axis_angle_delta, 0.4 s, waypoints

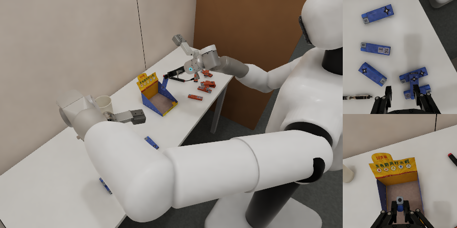R 567 -34 186, 76 11 -64, -7 -97 -25, 12. L 461 376 133, 0 -18 -98, -92 39 -7, 39. Camera 64 535 750, 44 -51 -74, -77 -64 -1

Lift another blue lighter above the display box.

right position: 1.1 -0.5 -0.2; rotation: -0.85 0.48 0.22 6.5; gripper: 0.0
left position: -1.0 4.1 -1.6; rotation: 0.97 0.00 0.25 4.4; gripper: 4.0
